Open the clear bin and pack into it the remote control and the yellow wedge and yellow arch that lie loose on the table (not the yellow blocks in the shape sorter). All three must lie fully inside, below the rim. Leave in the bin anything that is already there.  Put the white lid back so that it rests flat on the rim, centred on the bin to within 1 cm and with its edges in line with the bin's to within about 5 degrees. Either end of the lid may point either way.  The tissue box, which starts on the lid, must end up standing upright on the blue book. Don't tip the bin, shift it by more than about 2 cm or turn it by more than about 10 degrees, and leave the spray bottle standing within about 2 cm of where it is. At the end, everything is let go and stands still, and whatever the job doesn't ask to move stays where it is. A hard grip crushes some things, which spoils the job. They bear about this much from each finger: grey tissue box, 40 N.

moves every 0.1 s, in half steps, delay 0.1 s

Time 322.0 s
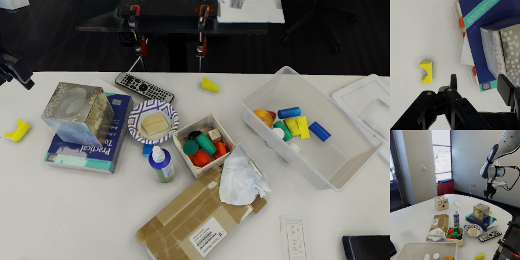C564 R400623341500600500590500457055e464481403

R398558457501500498500
R403564456
R412576456
R419586456499498497500
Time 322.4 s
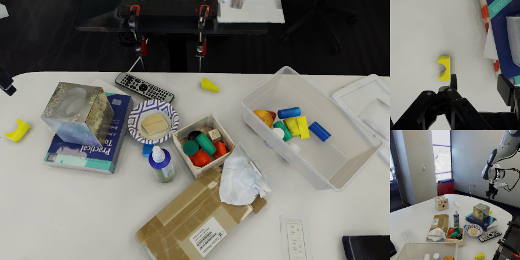C564 R386629341499600501589501455055e457489398

R426592457
R437600456
R444604456
R452602455
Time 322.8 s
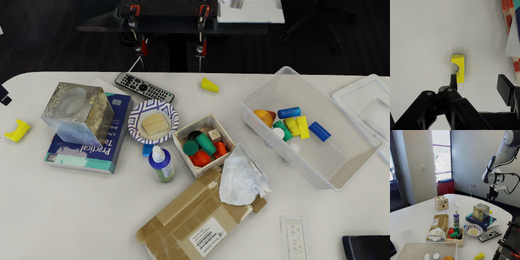C564 R378640341500600502589501454055e450499393

R461582455
R470574456
R476566457
R479560459
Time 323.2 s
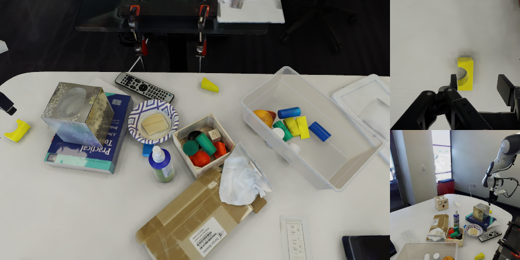C564 R374651341501600503589501454055e445508390

R481554460
R482550463
R482544463
R484540464
